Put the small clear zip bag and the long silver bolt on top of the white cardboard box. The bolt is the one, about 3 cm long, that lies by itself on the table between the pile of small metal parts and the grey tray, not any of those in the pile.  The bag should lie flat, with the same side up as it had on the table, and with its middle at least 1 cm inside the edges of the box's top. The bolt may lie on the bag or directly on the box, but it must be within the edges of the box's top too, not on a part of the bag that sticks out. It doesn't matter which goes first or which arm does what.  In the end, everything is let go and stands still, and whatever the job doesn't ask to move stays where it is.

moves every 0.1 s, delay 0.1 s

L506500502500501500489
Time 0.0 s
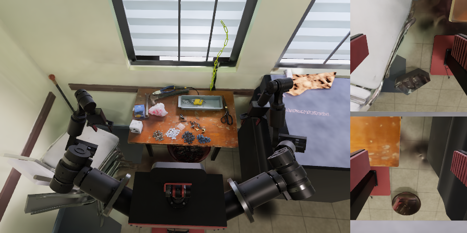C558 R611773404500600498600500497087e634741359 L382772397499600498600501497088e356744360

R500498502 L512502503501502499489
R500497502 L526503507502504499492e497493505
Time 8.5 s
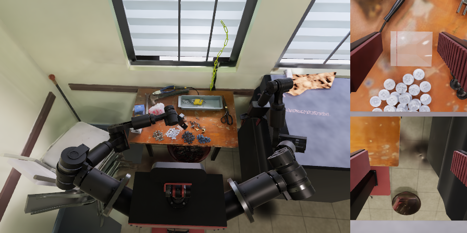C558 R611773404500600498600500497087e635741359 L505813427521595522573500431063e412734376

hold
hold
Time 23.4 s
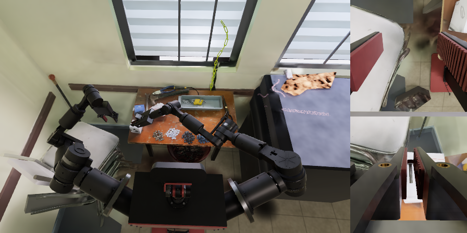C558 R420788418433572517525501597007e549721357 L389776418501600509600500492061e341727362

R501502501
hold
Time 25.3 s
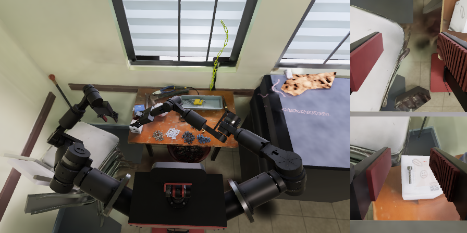C558 R424780418433572516525501597051e555719364 L389776418501600509600500492061e341727362

R519487498501500500513
R512492499501500500505
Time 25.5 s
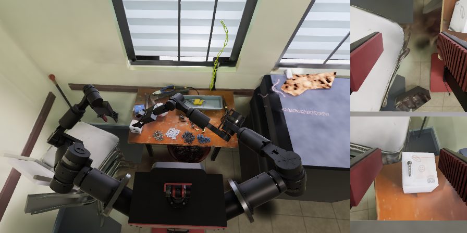C558 R428776417433572517525501597066e560721366 L389776418501600509600500492061e341727362

R506497499e507498506
Re503496504
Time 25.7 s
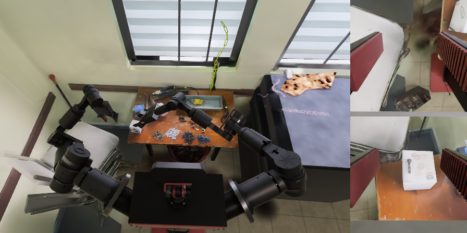C558 R430775417433572517525501597069e563722367 L389776418501600509600500492061e341727362

hold
hold
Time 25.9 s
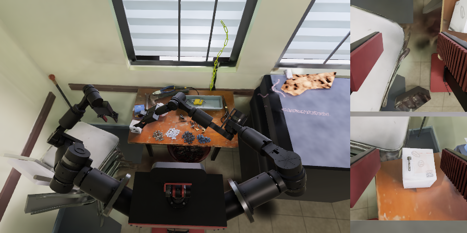C558 R430776416433573517525501597069e564722368 L389776418501600509600500492061e341727362

hold
hold
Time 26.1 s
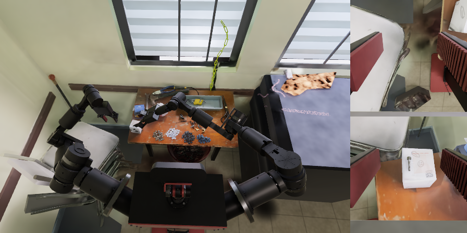C558 R430776416433573517525501597069e564722368 L389776418501600509600500492061e341727362

hold
hold
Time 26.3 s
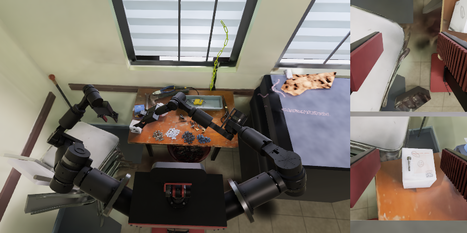C558 R430776417433573517525501597069e564722368 L389776418501600509600500492061e341727362

hold
hold
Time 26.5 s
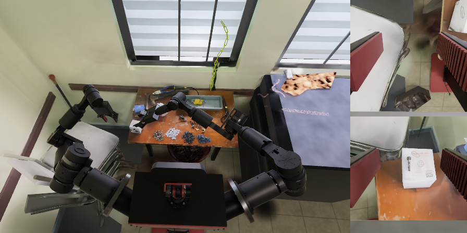C558 R430775417433573517525501597069e564722368 L389776418501600509600500492061e341727362

hold
hold
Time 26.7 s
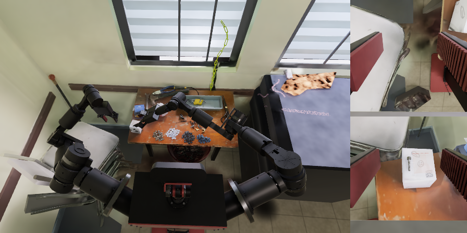C558 R430775417433573517525501597069e564722368 L389776418501600509600500492061e341727362

hold
hold
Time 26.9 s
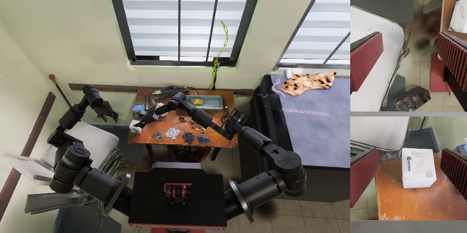C558 R430775416433573517525501597069e564722368 L389776418501600509600500492061e341727362

hold
hold
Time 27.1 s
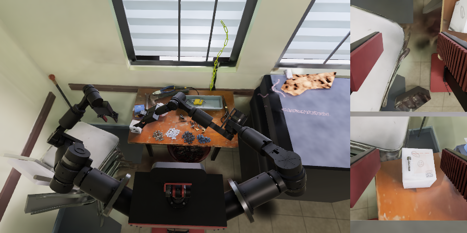C558 R430775417433573517525501597069e564722368 L389776418501600509600500492061e341727362

done
